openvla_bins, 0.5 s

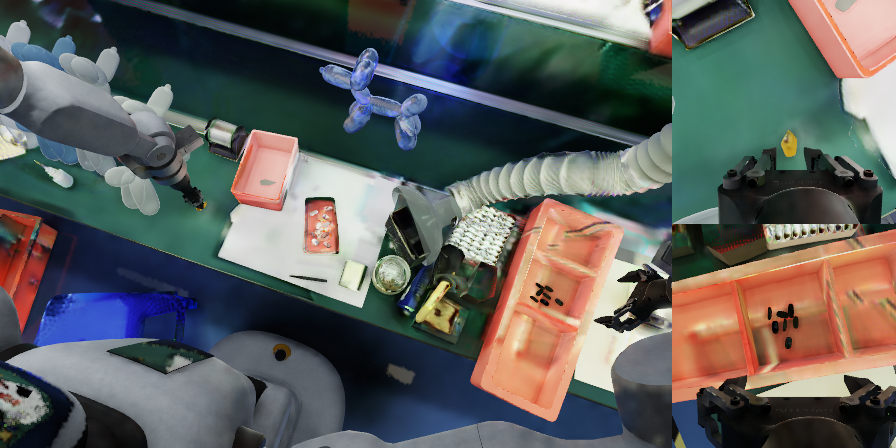R 543 154 811, -8 27 96, 63 -73 25, 100. L -347 -55 1013, 1 33 94, 67 70 -25, 30. Camera 966, 0 -33 -94

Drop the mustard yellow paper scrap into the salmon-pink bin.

128 128 128 128 128 128 255 128 131 135 128 128 128 75
